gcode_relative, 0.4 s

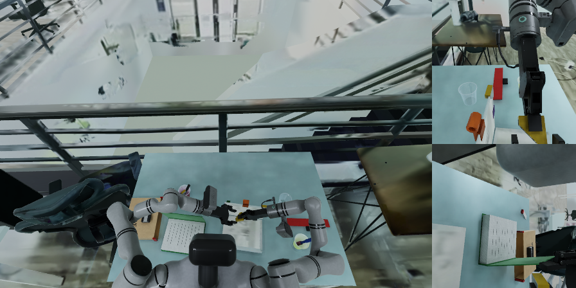R 258 -131 266, 0 86 -51, 0 51 86, 13. L 260 -94 271, 0 -80 -60, -100 0 0, 49. Camera -72 -48 1233, 62 4 -78, 2 -100 -3

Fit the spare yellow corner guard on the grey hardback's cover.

T1 G91 G1 X13.4 Y-3.7 Z6.9 A-6.4 B6.3 C-12.5 S0.0
T2 G91 G1 X4.3 Y52.3 Z11.6 A3.1 B-1.2 C-0.7 S49.5
